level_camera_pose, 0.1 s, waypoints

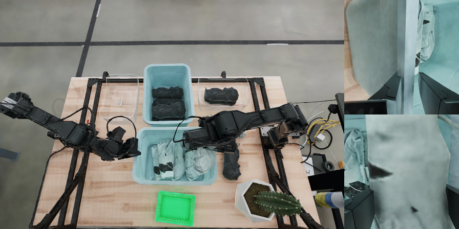R 110 722 189, -13 99 5, 99 13 -8, 60. L -152 760 172, 70 72 0, 72 -70 0, 16. Camera 934, -1 91 41, 100 1 0
R528680297487599505599513492060 L462690293570572500572430500016

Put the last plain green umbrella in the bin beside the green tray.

R521687297487599505599514492021 L462690293569572500572431500000
